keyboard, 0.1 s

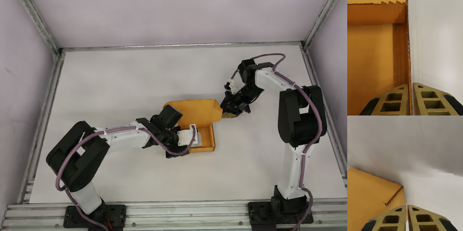R 163 887 491, -54 82 -17, 84 54 -3, 0. L 25 905 362, 59 81 1, 5 -2 -100, 2. Camera 943, -2 87 48, 100 3 0

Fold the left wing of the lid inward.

R> s2 i1 e1 j3 L> x2
